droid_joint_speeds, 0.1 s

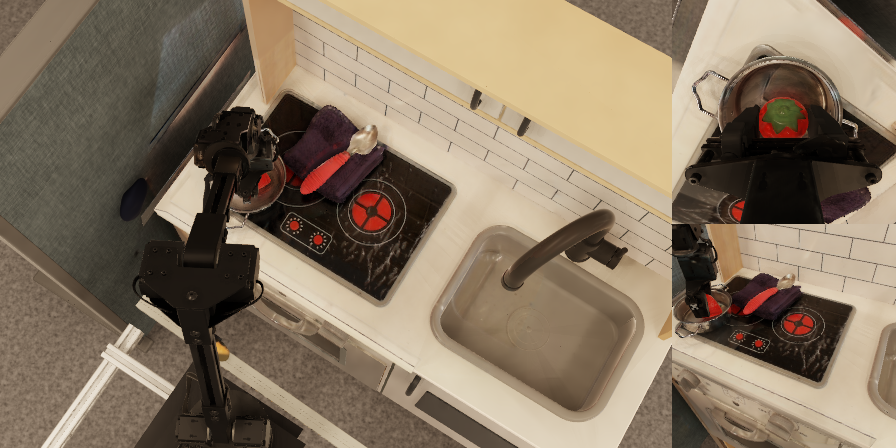R joints 30 19 19 1 50 84, 284 175 36, 0 0 -100, 82 57 0, 40. Camera 6 -139 1136, 25 16 -96, 55 -84 0

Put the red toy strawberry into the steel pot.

[0.00, 0.00, 0.00, 0.00, 0.00, 0.00, 0.00]
